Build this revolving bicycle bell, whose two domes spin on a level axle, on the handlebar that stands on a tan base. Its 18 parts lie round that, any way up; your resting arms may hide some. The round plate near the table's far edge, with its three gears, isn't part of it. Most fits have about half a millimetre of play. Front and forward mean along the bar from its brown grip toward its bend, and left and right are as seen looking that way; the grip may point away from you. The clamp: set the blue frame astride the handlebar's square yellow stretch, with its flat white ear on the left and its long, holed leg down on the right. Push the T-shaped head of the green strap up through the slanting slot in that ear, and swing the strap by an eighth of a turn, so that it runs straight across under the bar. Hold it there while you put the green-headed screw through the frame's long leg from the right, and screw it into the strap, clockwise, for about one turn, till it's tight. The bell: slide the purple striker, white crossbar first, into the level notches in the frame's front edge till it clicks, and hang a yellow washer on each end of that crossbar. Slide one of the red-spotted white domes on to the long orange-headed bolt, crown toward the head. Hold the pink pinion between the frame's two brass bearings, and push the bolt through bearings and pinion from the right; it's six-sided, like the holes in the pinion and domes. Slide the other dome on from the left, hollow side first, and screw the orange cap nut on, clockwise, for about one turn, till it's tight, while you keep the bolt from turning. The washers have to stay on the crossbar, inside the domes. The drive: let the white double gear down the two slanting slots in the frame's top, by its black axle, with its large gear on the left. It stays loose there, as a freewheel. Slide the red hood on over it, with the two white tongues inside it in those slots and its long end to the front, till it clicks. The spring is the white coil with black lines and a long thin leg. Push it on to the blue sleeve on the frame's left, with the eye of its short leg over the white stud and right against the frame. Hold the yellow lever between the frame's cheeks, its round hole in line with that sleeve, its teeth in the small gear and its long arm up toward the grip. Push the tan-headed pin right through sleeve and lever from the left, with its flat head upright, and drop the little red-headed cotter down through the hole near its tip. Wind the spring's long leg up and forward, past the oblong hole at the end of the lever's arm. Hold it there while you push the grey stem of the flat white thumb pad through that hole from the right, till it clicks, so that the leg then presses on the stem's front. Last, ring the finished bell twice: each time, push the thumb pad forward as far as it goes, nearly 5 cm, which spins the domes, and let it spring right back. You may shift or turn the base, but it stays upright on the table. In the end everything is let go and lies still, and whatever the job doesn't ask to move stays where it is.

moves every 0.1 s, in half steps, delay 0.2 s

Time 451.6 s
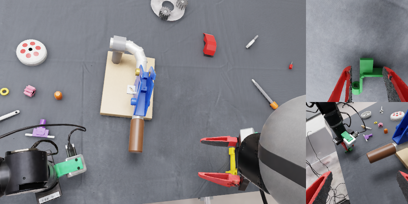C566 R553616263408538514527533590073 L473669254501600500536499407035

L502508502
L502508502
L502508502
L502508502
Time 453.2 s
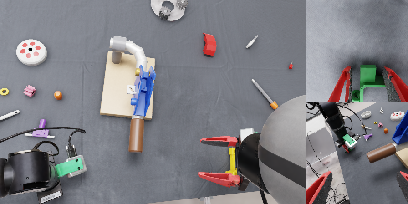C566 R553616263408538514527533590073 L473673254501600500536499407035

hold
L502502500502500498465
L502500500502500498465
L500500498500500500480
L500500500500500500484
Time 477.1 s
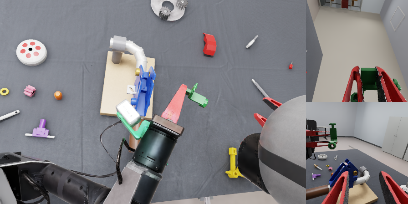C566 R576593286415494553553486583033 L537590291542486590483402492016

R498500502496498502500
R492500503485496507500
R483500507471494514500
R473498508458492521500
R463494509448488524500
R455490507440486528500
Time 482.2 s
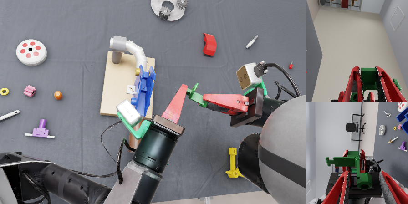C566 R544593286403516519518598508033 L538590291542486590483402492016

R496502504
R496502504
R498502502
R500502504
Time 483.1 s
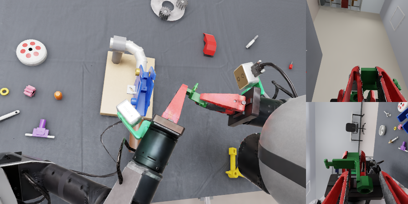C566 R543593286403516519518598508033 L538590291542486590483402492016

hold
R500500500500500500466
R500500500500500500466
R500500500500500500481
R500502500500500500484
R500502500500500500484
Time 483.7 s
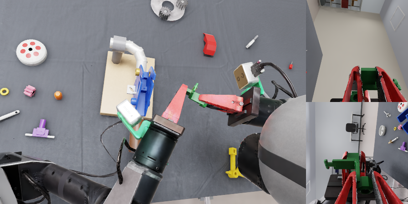C566 R543593286403516519518598508016 L538590291542486590483402492017

R500500500500500500484
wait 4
L500500500500500500514
L500500500500500502510
L500500500500500502507
hold
L498502494
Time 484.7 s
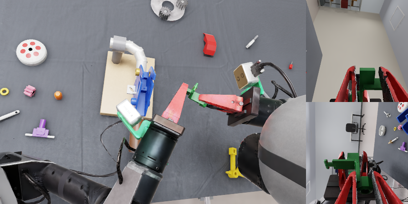C566 R543593286403516519518598508016 L538589291542485590483402492026

L495504490
L493504485
L491504485
L495504490
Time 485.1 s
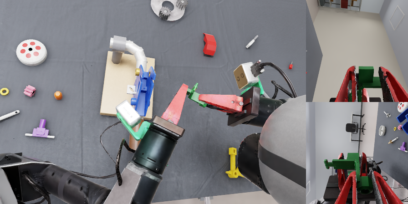C566 R543593286403516519518598508016 L537589290541486590483402492026

L495504492
L495502490
L493502487
L495504490
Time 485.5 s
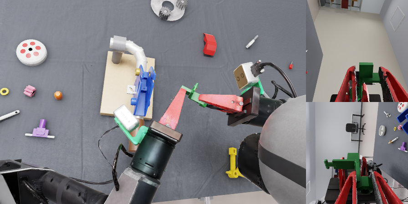C566 R543593286403516519518598508016 L536590288541486590483402492026

L495504492
L495504492
L495502492
L496502494
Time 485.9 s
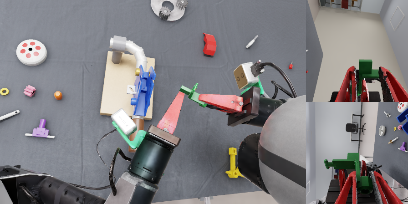C566 R543593286403516519518598508016 L535590286542486590483402492026

L496502494
L496502494
L496502494
L496502494
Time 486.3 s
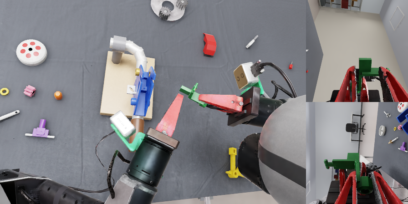C566 R543593286403516519518598508016 L535590286542486590483402492026

L497502492
L495502492
L496502494
L496502494
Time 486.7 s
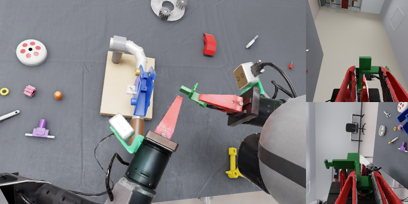C566 R543593286403516519518598508016 L535590285542486590483402492026

L496502494
L494502494
L496502496
L498502496
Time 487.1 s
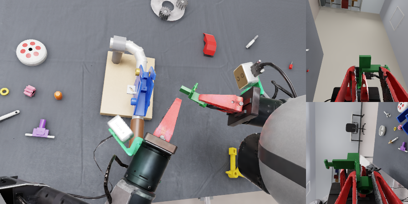C566 R543593286403516519518598508016 L534590284542486590483402492026

hold
hold
hold
hold
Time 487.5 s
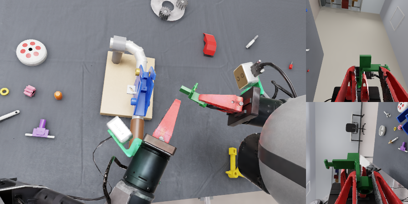C566 R543593286403516519518598508016 L534591283542486590483402492026

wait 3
L500500500502502502500
L504502502505510508500
L504508504507518519500
L501514508508522531500
L491520511507524539500
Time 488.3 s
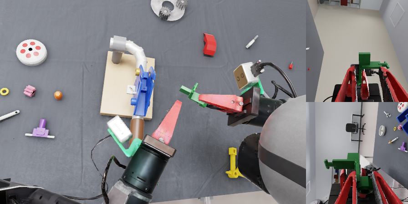C566 R543593286403516519518598508016 L535591283548486586488401490026

L477522512505526540500
L457524517503524542500
L438522519497518542500
L422514520493510538500
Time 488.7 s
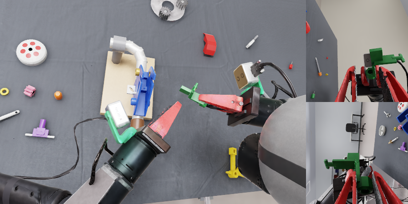C566 R543593286403516519518598508016 L533595284567498574511402487026

L413500516490504529500
L409490511488498521500
L411478507489494515500
L421472504489492509500
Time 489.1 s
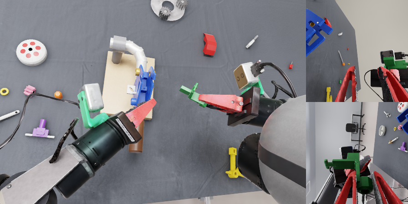C566 R543593286403516519518598508016 L519597285571518568530405493026

L436468501492490503500
L452470500494490500500
L470480500496494498500
L486490501
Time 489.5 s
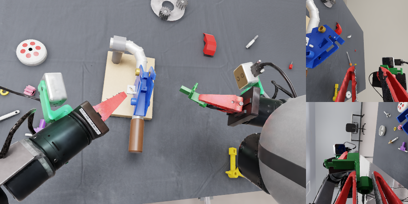C566 R543593286403516519518598508016 L508592285568525569534406500026

L494498502
hold
hold
hold
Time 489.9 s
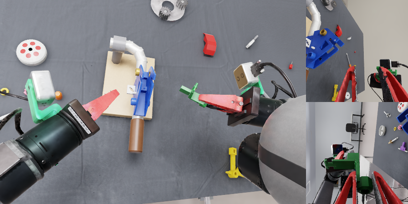C566 R543593286403516519518598508016 L506591285567524570534406500026

L494504504494498498500
L475512508486494495500
L451520516477488492500
L426520525469480486500
L414510528468474478500
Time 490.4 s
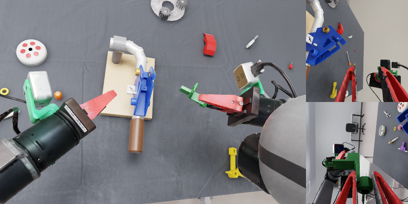C566 R543593286403516519518598508016 L502593285567529569529405511026

L408498527472472474500
L410488523478474472500
L420482520484476475500
L447484512491482483500
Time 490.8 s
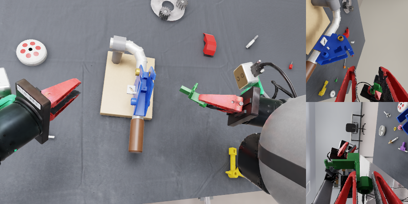C566 R543593286403516519518598508016 L487594290561532572508407535026

L475492506496492494500
L492498501
L496498502
hold
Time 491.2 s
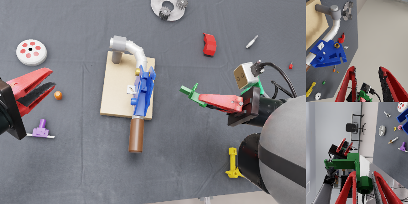C566 R543593286403516519518598508016 L480592291558531575499408539026

hold
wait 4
R502498502512490495490
R504496504525482488490
R507492513529480486490
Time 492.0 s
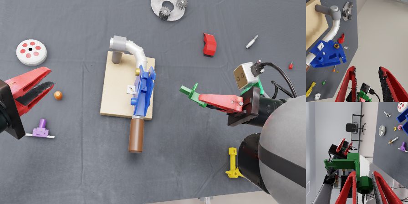C566 R543594285403517516519598511016 L480592291558531575499408539026

R509490515529480486490
R507490515529482486490
R505488512529482486490
R505488512529480486490
